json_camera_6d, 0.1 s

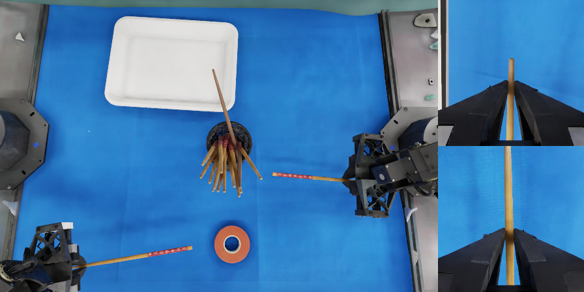R 269 71 608, -9 24 97, -8 97 -24, 5. L -260 226 543, 5 29 96, -17 -94 29, 4. Camera 665, 2 -21 -98
{"right": {"position": [0.269, 0.071, 0.608], "rotation": [0.993, 0.099, 0.068, -0.080, 0.967, -0.242], "gripper": 0.005}, "left": {"position": [-0.260, 0.226, 0.543], "rotation": [-0.983, 0.181, -0.004, -0.174, -0.940, 0.292], "gripper": 0.004}}

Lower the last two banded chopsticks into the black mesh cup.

{"right": {"position": [0.256, 0.061, 0.574], "rotation": [0.950, 0.293, 0.105, -0.252, 0.922, -0.293], "gripper": 0.000}, "left": {"position": [-0.251, 0.203, 0.505], "rotation": [-0.938, 0.346, -0.017, -0.330, -0.875, 0.354], "gripper": 0.000}}
